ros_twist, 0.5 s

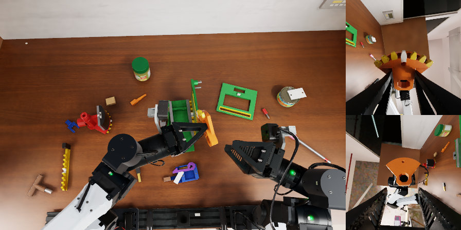R 170 -107 298, 46 89 5, 8 1 -100, 61. L 215 -36 301, 34 -94 5, -13 1 99, 40. Camera 67 31 785, 36 0 -93, -2 -100 -1

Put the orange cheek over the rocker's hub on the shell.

right_twist: {linear: {x: -0.009, y: -0.015, z: -0.001}, angular: {x: -0.01, y: 0.01, z: 0.01}}
right_gripper: {position: 0.062}
left_twist: {linear: {x: 0.000, y: 0.000, z: 0.000}, angular: {x: 0.00, y: 0.00, z: 0.00}}
left_gripper: {position: 0.000}
